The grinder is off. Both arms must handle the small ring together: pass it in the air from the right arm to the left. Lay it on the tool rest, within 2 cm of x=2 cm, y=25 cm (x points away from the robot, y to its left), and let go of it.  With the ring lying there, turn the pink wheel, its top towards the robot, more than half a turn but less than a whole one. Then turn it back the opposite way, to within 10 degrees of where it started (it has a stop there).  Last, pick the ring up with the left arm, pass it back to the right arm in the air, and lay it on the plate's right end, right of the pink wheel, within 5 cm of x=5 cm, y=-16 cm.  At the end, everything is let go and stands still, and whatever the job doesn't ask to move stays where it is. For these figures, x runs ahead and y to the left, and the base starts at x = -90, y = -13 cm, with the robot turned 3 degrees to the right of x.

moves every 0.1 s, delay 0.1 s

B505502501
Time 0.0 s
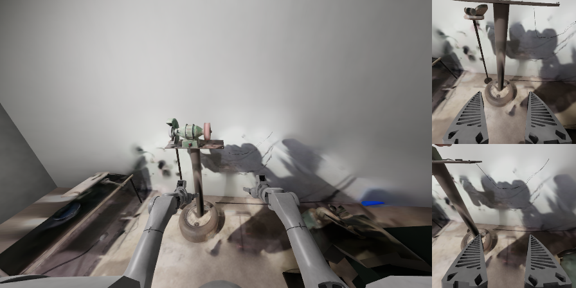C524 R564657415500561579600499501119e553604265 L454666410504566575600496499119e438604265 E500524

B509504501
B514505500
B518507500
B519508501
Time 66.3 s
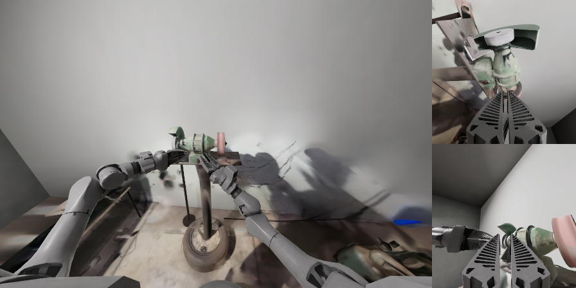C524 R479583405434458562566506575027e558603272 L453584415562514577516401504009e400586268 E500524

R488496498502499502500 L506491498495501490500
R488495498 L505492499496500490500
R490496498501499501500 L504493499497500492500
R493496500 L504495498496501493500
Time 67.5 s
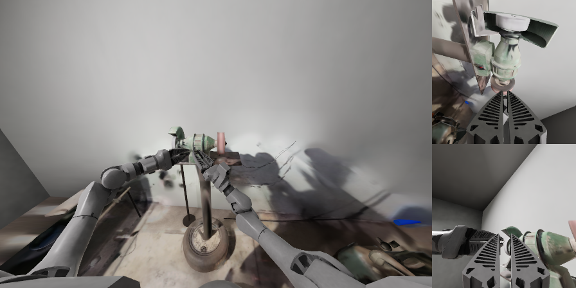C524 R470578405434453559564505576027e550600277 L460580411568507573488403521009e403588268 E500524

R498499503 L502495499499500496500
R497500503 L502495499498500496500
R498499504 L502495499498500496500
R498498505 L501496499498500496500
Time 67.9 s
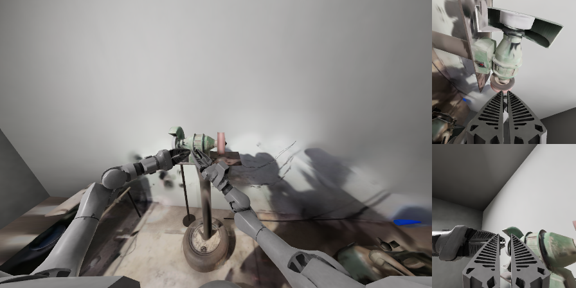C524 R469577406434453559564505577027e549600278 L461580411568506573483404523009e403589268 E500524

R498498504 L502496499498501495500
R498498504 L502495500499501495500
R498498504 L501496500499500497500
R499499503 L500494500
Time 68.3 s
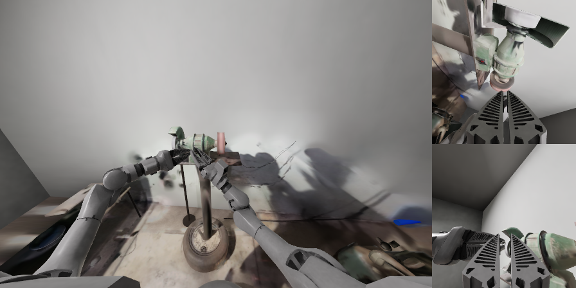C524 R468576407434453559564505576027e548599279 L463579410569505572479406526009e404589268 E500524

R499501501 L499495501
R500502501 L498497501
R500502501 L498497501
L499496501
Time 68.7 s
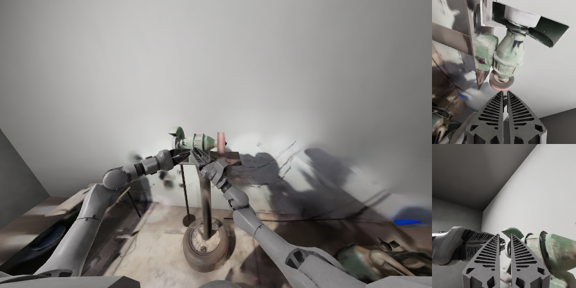C524 R467576407434453559564505576027e548599279 L463579410569505572479406527009e404589268 E500524

L499496501
L499496501
L499496501
L499496501
L498496501
L499496500
L499497500
L499497500
L498498501
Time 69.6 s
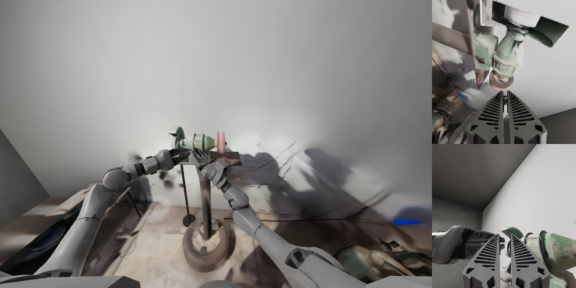C524 R467576407434454559564505576027e548599279 L463579410569504572478406527009e404589268 E500524

L498498501
L499498500
L499497500
L499497500
L499498500
L499498500
L498498500
L499498500
L499498500
L499498501
L498498501
R498500499 L498498500
R496500498 L499498500
R496500498 L499498500
R496501499 L499497500
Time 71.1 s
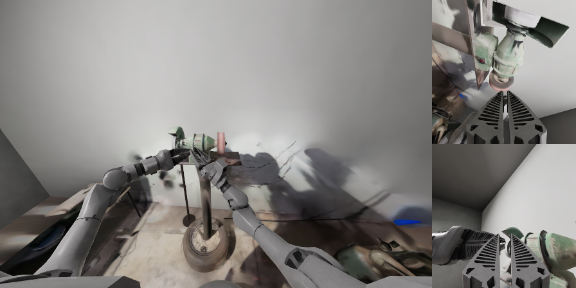C524 R467576407434454559565506576027e548599279 L463579410569504572478406527009e404589268 E500524

R496501500 L499497500
R496500501 L499498500
R496499501 L498498501
R496499500 L498498501
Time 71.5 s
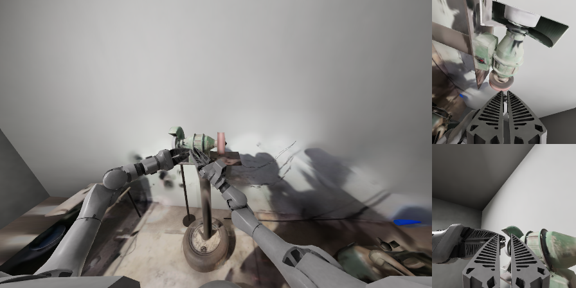C524 R466577408434454560565506576027e546598280 L463579410569504572478406527009e404589268 E500524

R497498499 L499498500
R497499499 L499498500
R497499499 L499498500
R498498498 L499498500
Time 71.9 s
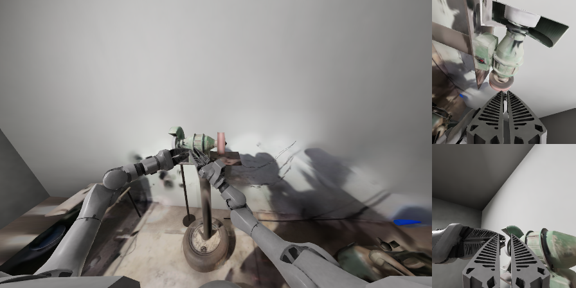C524 R465577409434454560565506576027e545598281 L463579410569504572478406527009e404589268 E500524

R498498498 L499498500
R498499498 L498498501
R497499499 L498498501
R497499499 L499498500
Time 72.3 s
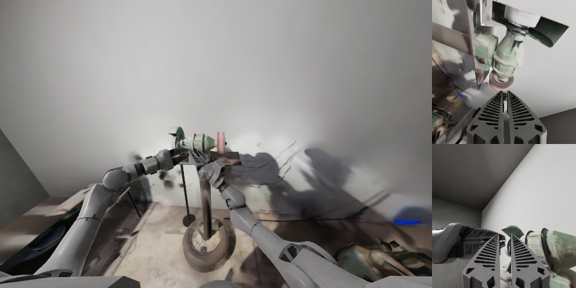C524 R465577409434454560565506576027e545597282 L463579410569504572478406527009e404589268 E500524

R497499499 L499497500
R500500500 L499497500
L500497500
L500497499
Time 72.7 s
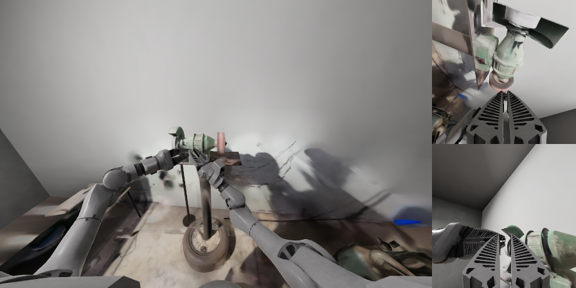C524 R464577410434454559565506576027e544597282 L462579411569504572478406527009e404589268 E500524

R502499499 L500497499
R502498499 L500497499
R503499498 L500497500
R503500498 L500498500
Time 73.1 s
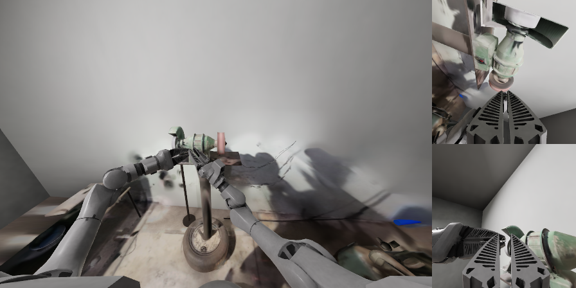C524 R464577410434454559564505576027e544597282 L462579410569504572478406527009e404589268 E500524

R503501499
R502501500
R502501500
R501501499
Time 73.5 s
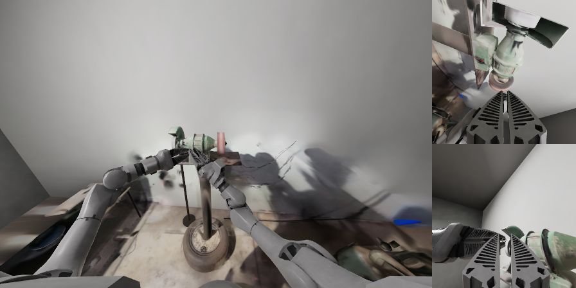C524 R465577409434454559564505576027e545597282 L463579410569504572478406527009e404589268 E500524

R500501499
hold
hold
R500500499499501500481
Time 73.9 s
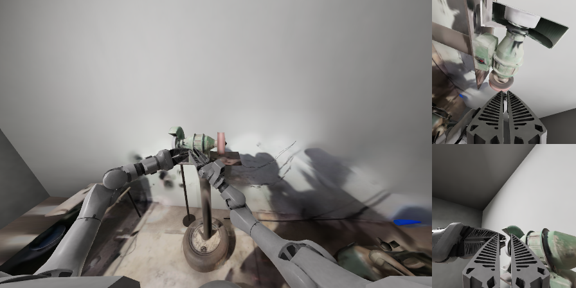C524 R464577409434454559564505576027e544597282 L462579410569504572478406527009e404589268 E500524

R500500499499501500481
R500502498500500500493
R502502500
hold
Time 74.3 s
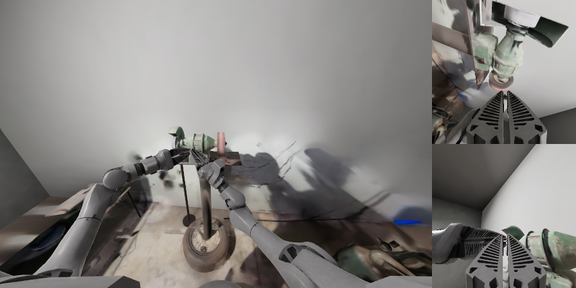C524 R464577409434454560565506576010e545597281 L463579410569504572478406527009e404589268 E500524

hold
hold
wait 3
L499499500500500499517
L499499500500500499517
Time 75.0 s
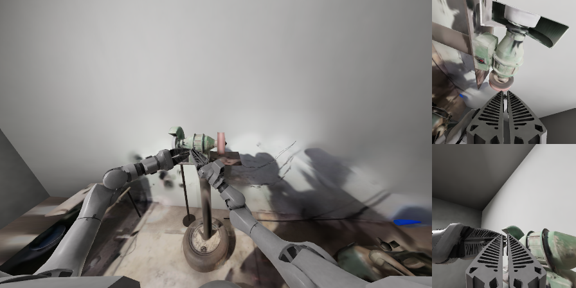C524 R464577409434454560565506576010e544597281 L463578410569504572478406527012e404589268 E500524

L500501499500500500510
hold
L501502499
L501503499
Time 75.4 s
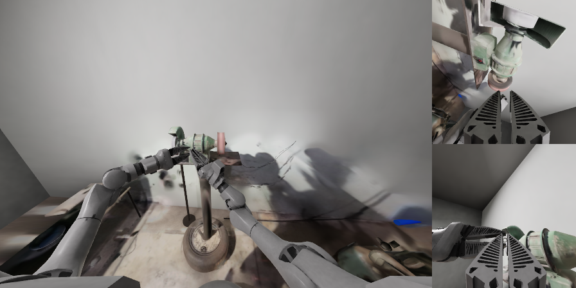C524 R464577409434454560565506576010e545598281 L462578411569503572477406526024e404589268 E500524

L501503499
L501503499
L501503499
L501503499
L501503500
L501502500
hold
R508499497499500499500
R515498494
R525505500495502495500
R531513507491503492500
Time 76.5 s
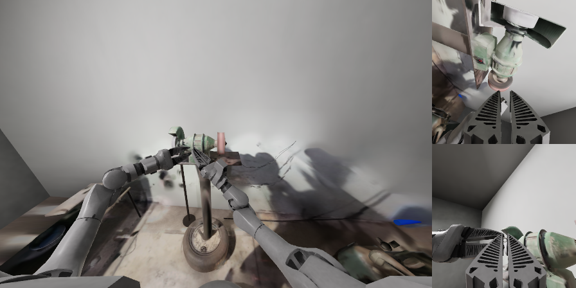C524 R469577408434456561565506575010e550600278 L462578411569503572477406526024e404589268 E500524

R525514505492502492500
R523515506492502492500
R528516510490503491500
R525514509491503492500
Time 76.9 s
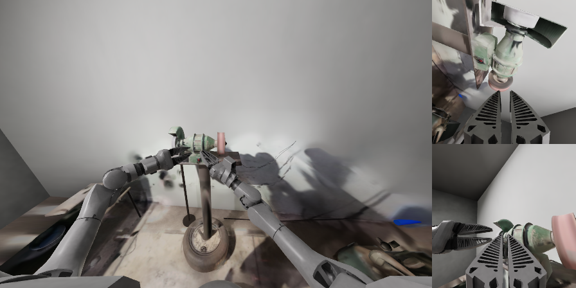C524 R478581411432469567568508573010e562603272 L462578410569503572477406526024e404589268 E500524

R524515508492502491500
R528516510491503490500
R526513510492503492500
R524514509491502492500
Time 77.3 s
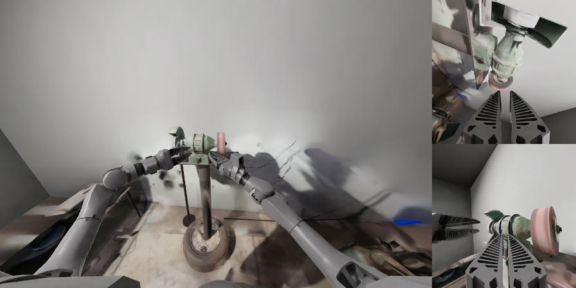C524 R490587416433487573573509568010e573603271 L462578410569503572477406526024e404589268 E500524

R528515511490503491500
R525510510492503491500e513495507
R524510510493503491500e510494509
R527513512491503491500
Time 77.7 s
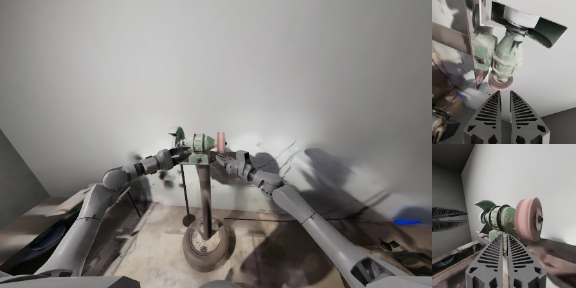C524 R501593419435504576576509564010e580601272 L462578410569503572477406526024e404589268 E500524

R525509511492502492500
R526508512493502492500
R529510513492503491500
R526508512492503492500
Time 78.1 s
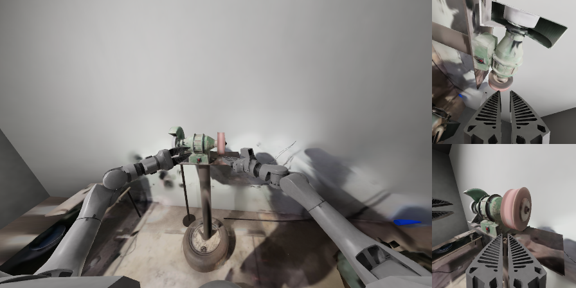C524 R511599423439521577579508561010e585597278 L462578410569503572477406526024e404589268 E500524

R526507512492503491500
R530509514492504490500
R528507513493503492500
R526509514492503492500
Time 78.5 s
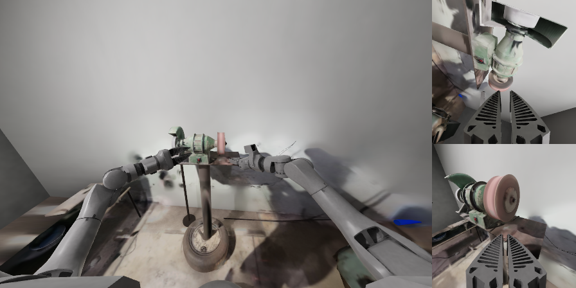C524 R523605428447538575583506556010e588592286 L462578410569503572477406526024e404589268 E500524

R527513516491503491500
R520508513493502493500
R514507518495502494500
R510511522495502494500
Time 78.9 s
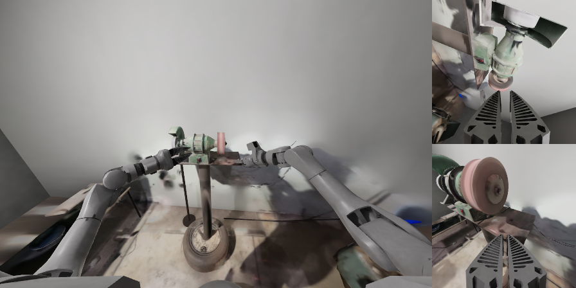C524 R533611433455553571585503552010e589585296 L462578410569503572477406526024e404589268 E500524

R507505520496501495500
R499500518
R495501517
R493501515
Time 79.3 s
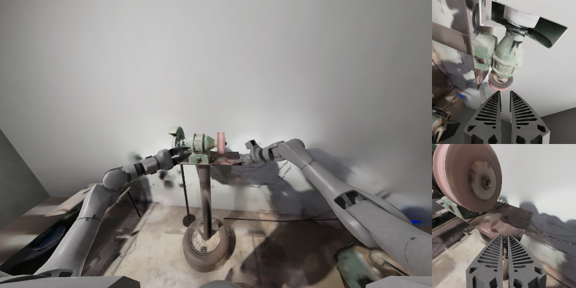C524 R535615440458559569586502551010e586580304 L462578410569503572477406526024e404589268 E500524

R494500513
R494499511
R495499509
R496499507
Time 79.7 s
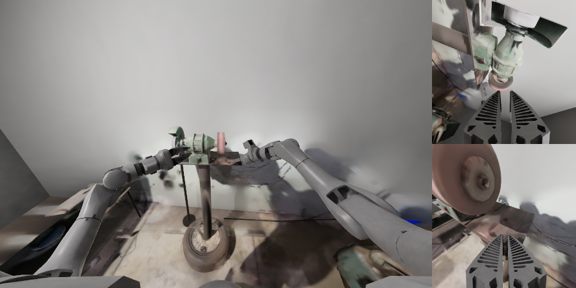C524 R533616444458559569586502550010e583578306 L462578410569503572477406526024e404589268 E500524

R496500507
R496500507
R497499506
R497499506
